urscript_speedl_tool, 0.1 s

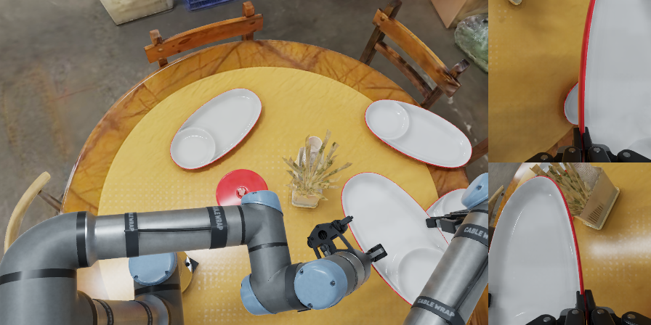R 432 990 231, -66 74 12, 72 57 40, 5. L 273 986 147, 50 83 26, 73 -56 39, 5. Camera 1316, 0 93 36, 100 0 0

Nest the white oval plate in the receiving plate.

speedl(in_tool([0.001, -0.003, 0.004, 0.00, 0.00, 0.00]), a=5) # right
rq_move(255) # right
speedl(in_tool([0.004, -0.004, -0.001, -0.05, 0.08, -0.05]), a=5) # left
rq_move(167) # left
